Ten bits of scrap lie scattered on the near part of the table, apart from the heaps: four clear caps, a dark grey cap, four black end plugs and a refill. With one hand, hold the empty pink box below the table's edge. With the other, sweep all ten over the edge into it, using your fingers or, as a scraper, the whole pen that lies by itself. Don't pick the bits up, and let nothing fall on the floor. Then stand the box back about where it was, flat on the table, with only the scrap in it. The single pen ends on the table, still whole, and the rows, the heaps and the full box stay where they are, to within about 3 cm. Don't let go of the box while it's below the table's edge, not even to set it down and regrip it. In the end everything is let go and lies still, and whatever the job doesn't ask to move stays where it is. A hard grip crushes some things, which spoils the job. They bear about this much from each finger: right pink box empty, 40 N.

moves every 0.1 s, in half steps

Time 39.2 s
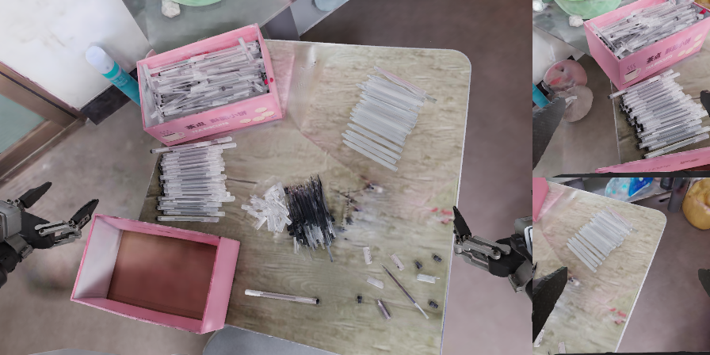C568 R539655285485559579598500519101e517615141 L375653299527558577594501466100e369609150

R494496502500494502500
R490492505498488504500
R481482513498476506500e591478512
R469474520497468508500e622472524
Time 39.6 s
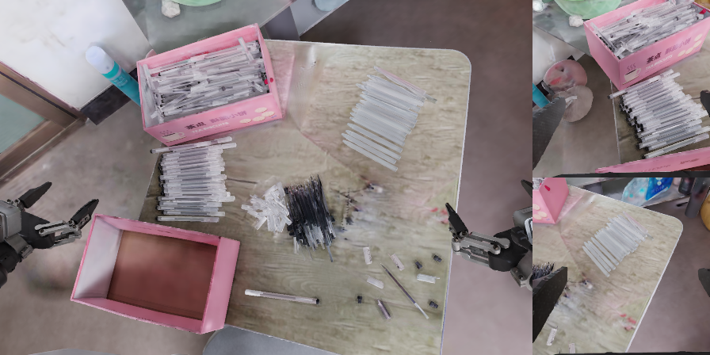C568 R536652287475558578596504528101e525613142 L375653299527558577594501466100e369609150

R449472523493456511500
R436464528491452515500
R418462539491454515493
R403466543491458513493e637468603
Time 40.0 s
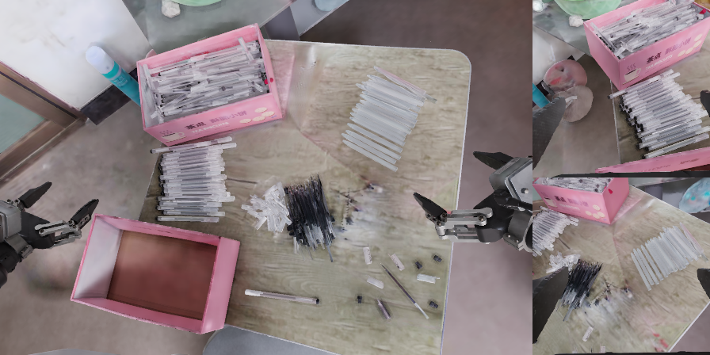C568 R522645292447559561582515556100e552611156 L375653299527558577594501466100e369609150

R384472540491464513491e619462604
R382486534491472511494
R382492528491480511494
R385496526493486509500e552488593
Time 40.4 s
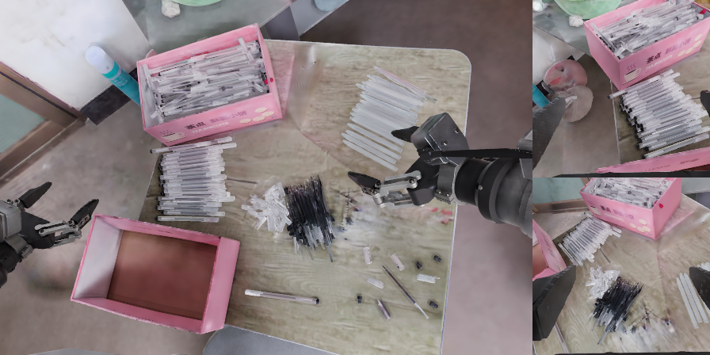C568 R496641300431556545567527570090e571607178 L375653299527558577594501466100e369609150

R393498517494490506495e543484581
R402506508494492504500
R408508506496494506500
R410510506496496504500
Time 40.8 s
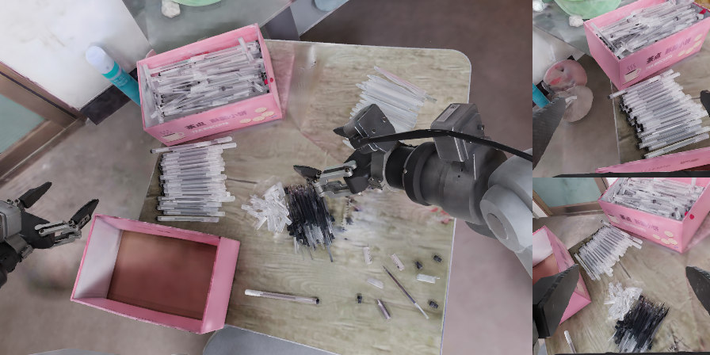C568 R478642303427555540563532571086e576608192 L375653299527558577594501466100e369609150

R404514502496498504495e506514566
R400516499496496504495
R389524493496496504494
R381526494496498504500e471554572
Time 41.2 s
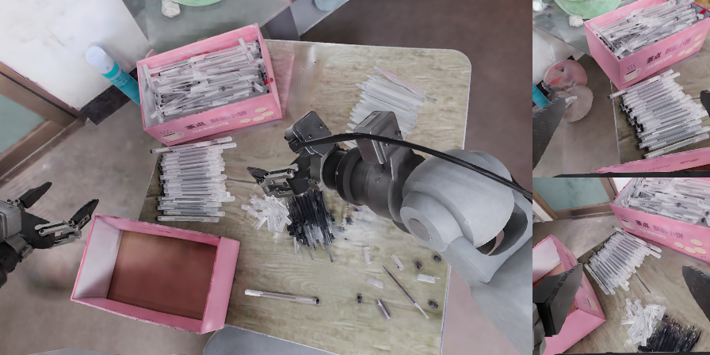C568 R461646304426555539563534570081e575614203 L375653299527558577594501466100e369609150

R373534484496496502495e461556575
R371538482498494502500
R372548476498492500494
R376556474498490496495e441552574
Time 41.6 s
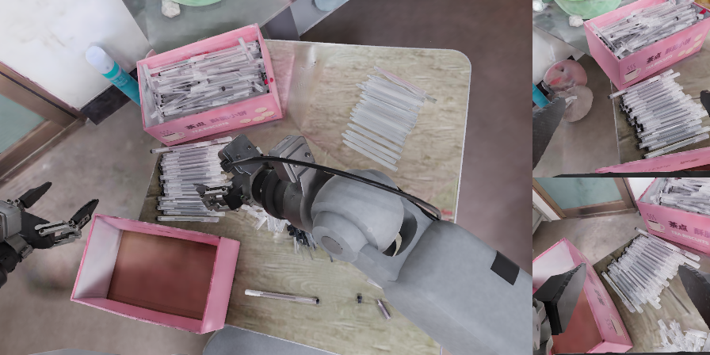C568 R433655300424555536560536571075e563628218 L375653299527558577594501466100e369609150

R382560468501484490493e450530593
R385564463503478484495
R401564460509472479493
R411562460512466475495
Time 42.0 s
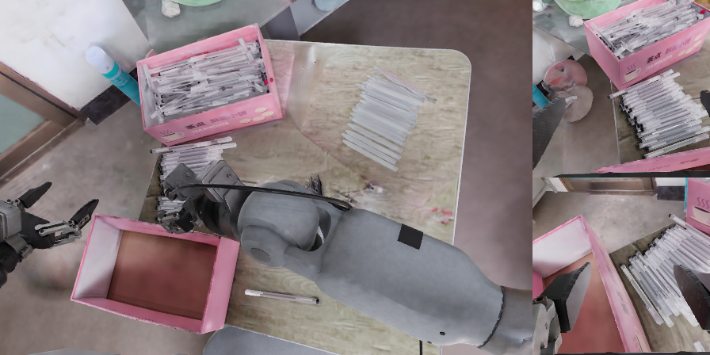C568 R413665294425560527553529580069e553632234 L375653299527558577594501466100e369609150

R436556464518462471494e468442658
R452546467522458468500e465420665
R474536478524462472495
R485528483522466476500
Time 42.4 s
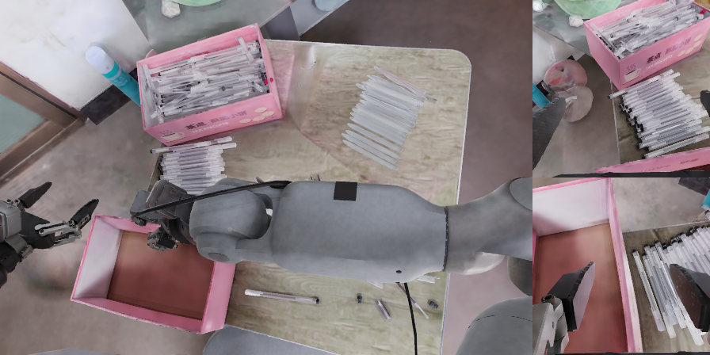C568 R402674286432571517533509594063e546621263 L375653299527558577594501466100e369609150

R495520488515478485500e477438574
R498510494511486489500
R504508500508494493500
Re497486512
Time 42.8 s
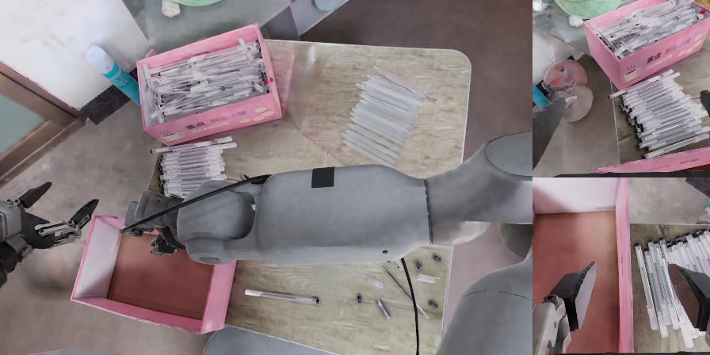C568 R401677284436575515522499597061e542612273 L375653299527558577594501466100e369609150

Re501490508
hold
hold
hold
R496508502
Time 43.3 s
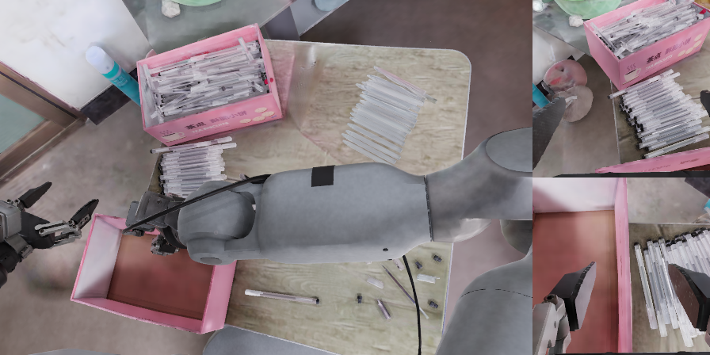C568 R402677284436575516522498597061e542611274 L375653299527558577594501466100e369609150

R490516503
R480538503498500500487e472488526
R472556502496500500487e462488531
R474566508500498498481
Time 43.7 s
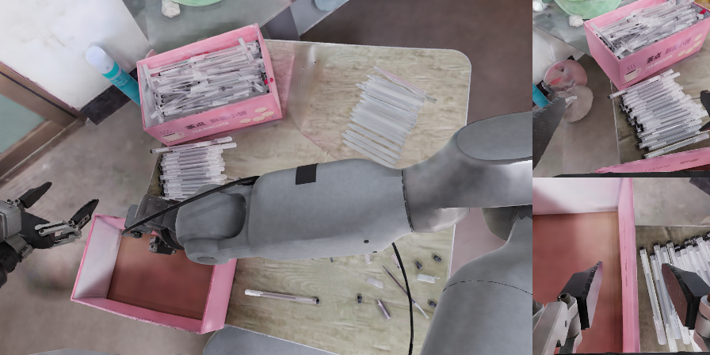C568 R396684284435574515522500598049e537610277 L375653299527558577594501466100e369609150

R475566510500500498488
R480552503498500498489
R486538499498500498494e471492518
R494518502498500498461e483484517
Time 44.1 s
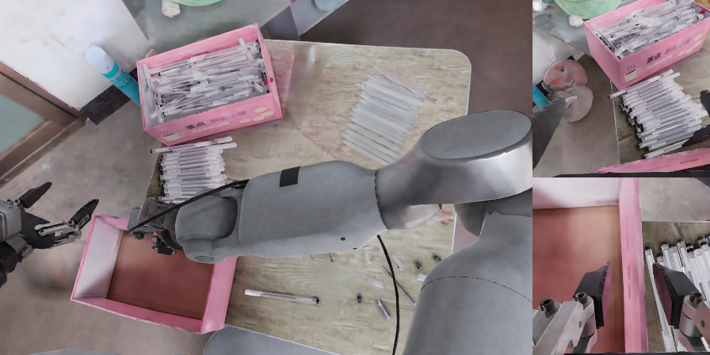C568 R392692285435575514521501598031e531612279 L375653299527558577594501466100e369609150

R502508506500500498464
R502502506500500500475
R502502502500500500494
R500502502500500500495
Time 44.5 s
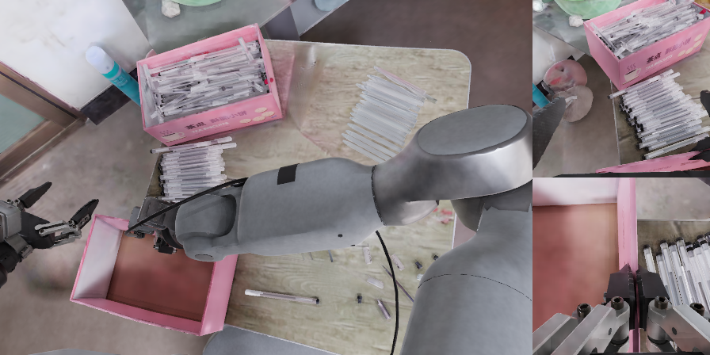C568 R393693285436575513521501598006e530611280 L375653299527558577594501466100e369609150

R500502502500500500495
R502502502500500500495
R502494502
R500488502
R500472502
R498454502e499464522
R496446502e500454528
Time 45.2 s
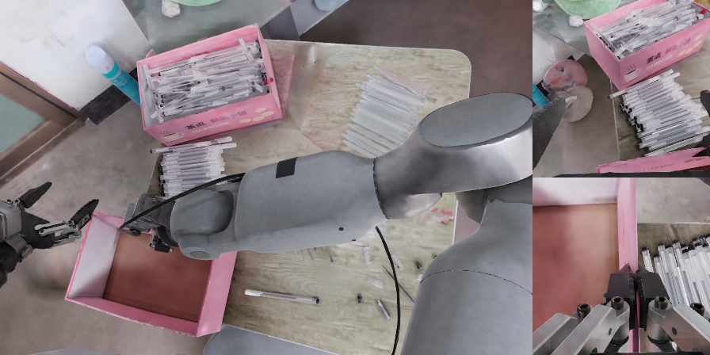C568 R393689285436576513522501598006e531608282 L375653299527558577594501466100e369609150

R496446500
R498462496
R498472498
R500486502e495472516
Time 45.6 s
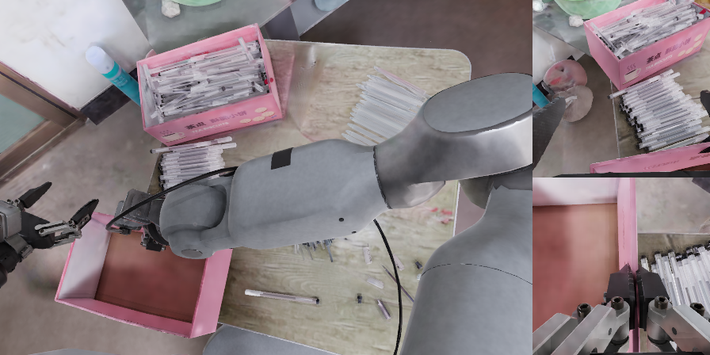C568 R393681285436575513521501598006e531603285 L375653299527558577594501466100e369609150

R498492502e493476514
hold
hold
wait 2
R512498499
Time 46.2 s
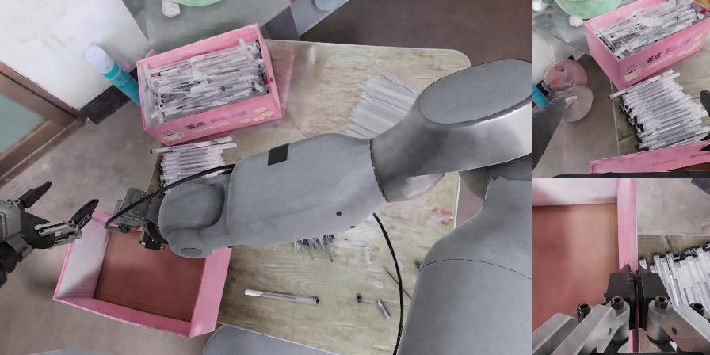C568 R393681286436575514521501598006e532600286 L375653299527558577594501466100e369608150

R526498498
R562500498 Le478478497
R586500498e573456485 Le470472496
R614502498e596446470 L502504496
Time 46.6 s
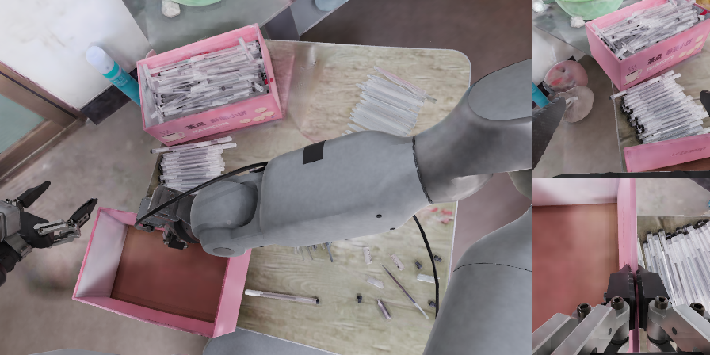C568 R406681286435575514521501598006e543594283 L375652299527557577594501467100e366606150

R628498496 L502502498
R638500493
R636498491 Le480480499
R634500491500502500495 Le476476500
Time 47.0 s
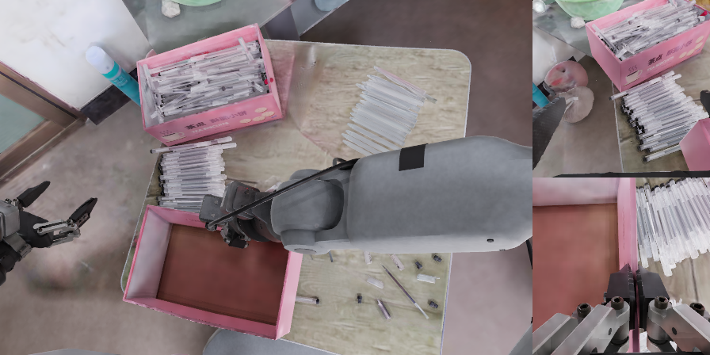C568 R433680285435575514521500598006e564584269 L375652299527557577594501467100e364604150

R634500491e601466387 L504504496
R635500487498506498495e596472371 L516510497496504502500
R633500487498510500495 L526516496492508505500
R629498479498510502495 L554532492484516507494e440484528
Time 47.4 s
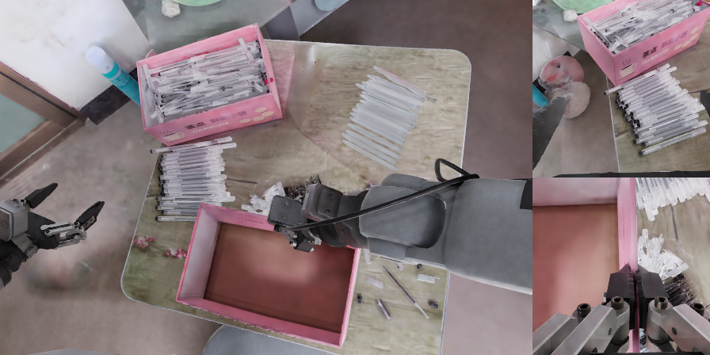C568 R460680283436575516525500597006e582576245 L378655298528561574593501463100e358602152

R635502479498512500495 L573544489481522509494e419482543
R635500479500518498495 L603556477479530511488
R633500475500522498495e528468344 L614562470479532513491
R628500467498526500495e514466343 L622560462483534511486
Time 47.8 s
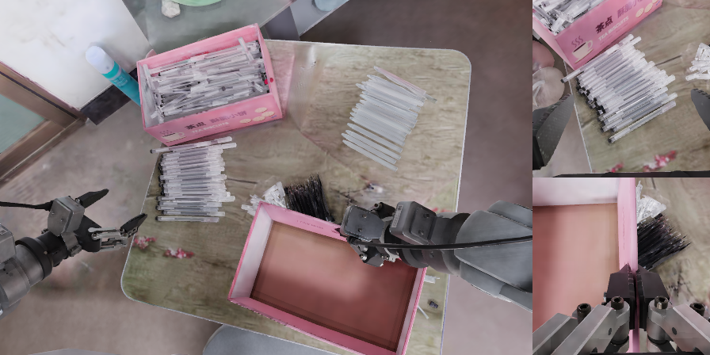C568 R487680279439575524537500593006e590568216 L396667294534574558584503446088e343601163

R630502463498530500495 L621560456487534509490e421498585
R631504457500536500495 L613560446488534507486e430496587
R633506455498542500495 L606560439488534507490
R633508447496548498495 L590554442488528505488
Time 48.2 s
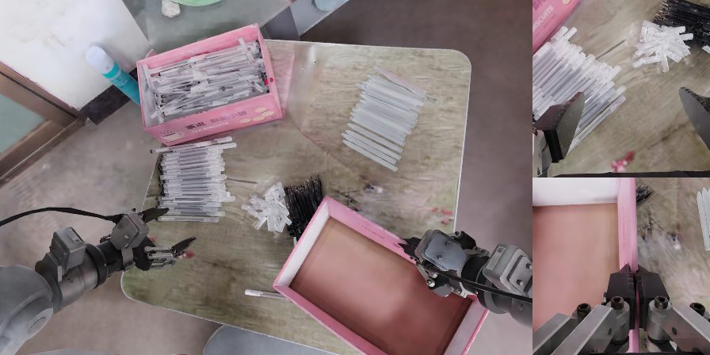C568 R513680272447575540560500580006e587557190 L417679284541580543570503429073e331602179

R631506445498550498495 L583546446490526505492
R624506440498554500495 L565540452492524505491e438486626
R622508438498556500495e469442448 L555536454492522505495
R616508436496556498495e472444466 L546532461492520505494
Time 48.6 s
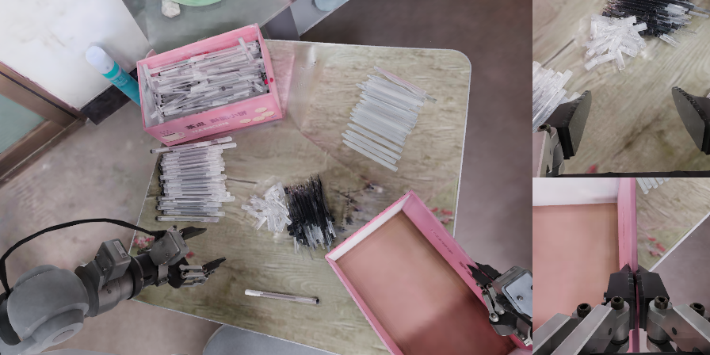C568 R534679264462574556583500556006e581548176 L429685276544583534560501420064e323601198

R614508432496556498495 L542526465494518504500e479498610
R610506435496556500495 L534524470496516506494e483494607
R608508435496556500495 L532522470494516506500
R608506439498556498495e483478483 L530520472494516504494
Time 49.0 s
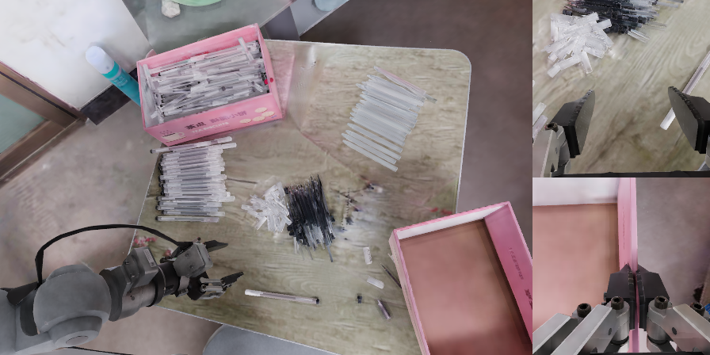C568 R556680252487575565598501519006e575540169 L436690269544586525551499414059e320601218

R606506441498556498495e487484487 L524520476496518506500
R589526446498546500495 L522520474496518506495e509496600
R577544453498540500495 L522520476497518508500
R550576471498524500495 L526520474497520508494
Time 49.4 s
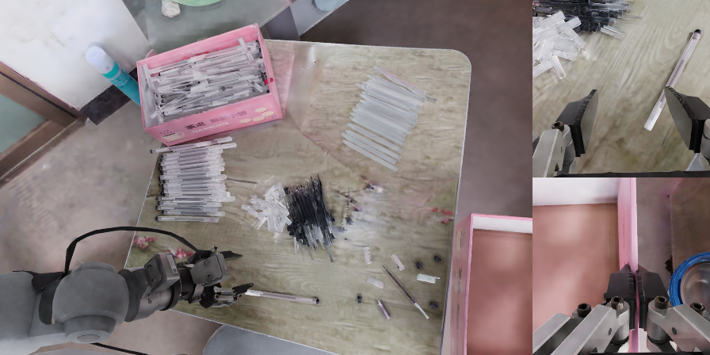C568 R576686242511575565598501482006e576544169 L442694263543589516540498408053e323601240

R531600482500514498495 L528520472497524508495
R515624489e548616561 L526522470497528512492
R507636489e529628538 L526524470497534516494e582470673
R508638495 L522522472499542520491e613452691
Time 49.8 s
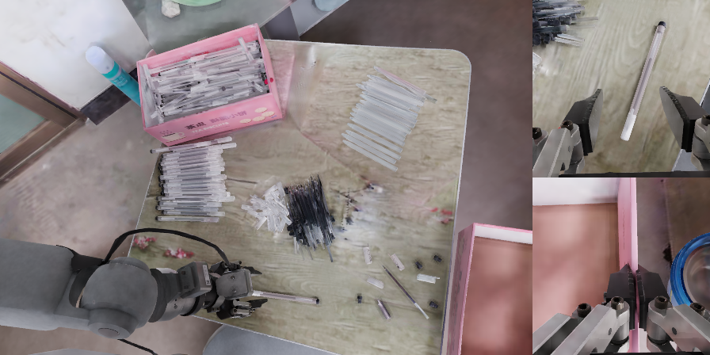C568 R578707240514575564598501478006e583562177 L448698256539592506524496403046e332599264

R508640501 L513522479502546524493
R504630504e421644401 L505518488506544524492
R506612506e412630414 L504512494507540520494e638436615
R518570507 L500508500505528514495e605446577
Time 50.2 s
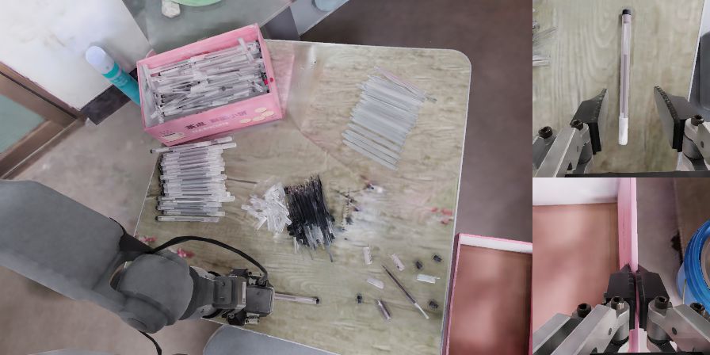C568 R577733240513575564598501479006e570590162 L451701251524597497493499400037e359588294

R518544507 L496506506505518510500
R508522501e471530480 L496504504502508506500
R502510496e477514479 Le517490509
R508500497 Le511492507
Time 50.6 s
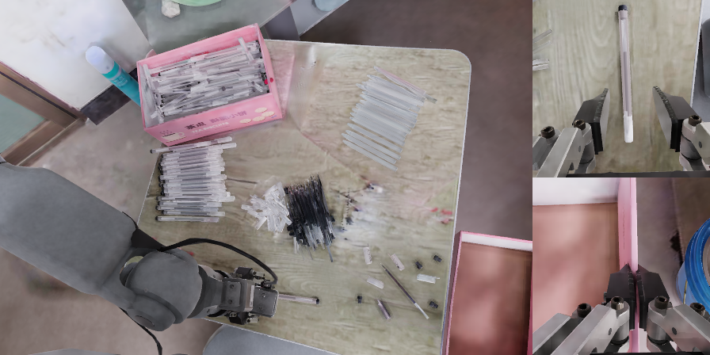C568 R578737241514575565598501478006e566596159 L451702252521598497488499401035e366584298

R506500496
R504502494
R504502494
R504502494
R502500496
R502500496
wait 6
R496500500 L502506500
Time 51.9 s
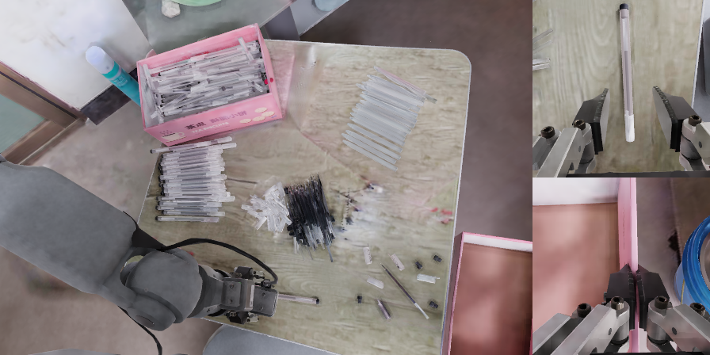C568 R578737240514575564598500478006e566596159 L450702252521598497487500401035e367584298

R492500501 L504514500
R482500503e468512472 L506530498500500500492e543498515
R472500506e455518463 L510542497500500500492e557500520
R466498508 L506546502502502502490
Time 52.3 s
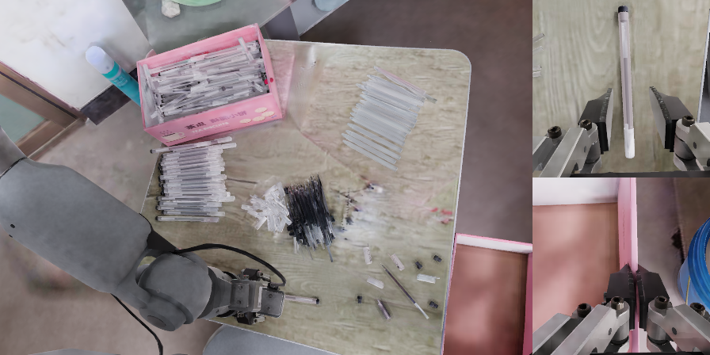C568 R575738240514575564598500478006e560599154 L453708252521598497488500401028e375584301

R465496512 L506544504502502502494
R459498511e454518469 L504534498500502500495e543502511
R452500509e443522464 L502524498e545490513
R464496508 L496516502
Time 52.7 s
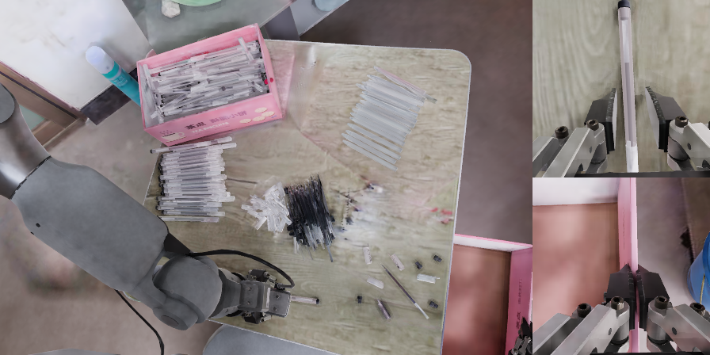C568 R567738242514576564598500478006e552602149 L454714252521598497487500401023e382585302

R473496512 L496512502
R480498507e467512484 L500508500
R482500505e463514480 L500506496e518494505
R494496506 L500506496e516494505
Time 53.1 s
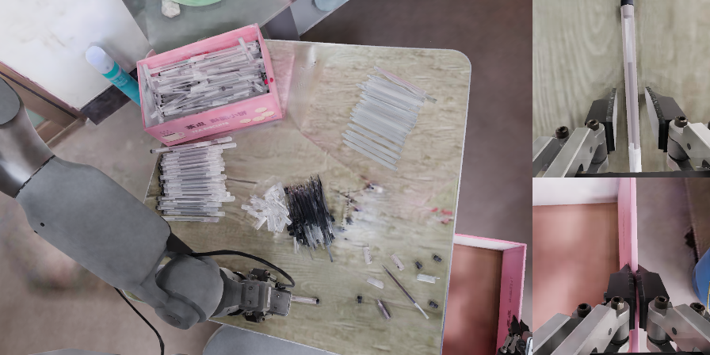C568 R563738242514576564598500478006e548603147 L454714252521598498487501401023e383585303

R500500500 L500500500
R500500500 L500500500
L498490500
L498490500
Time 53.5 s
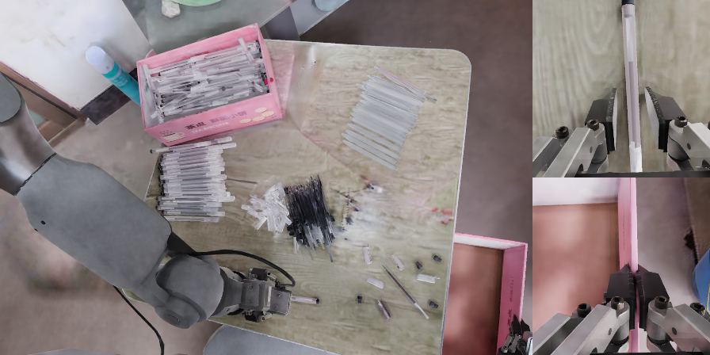C568 R564738242514575564598500478006e547603147 L454714252521598498487501401023e384584303

L500494498
Le490506497
Le490506497
hold
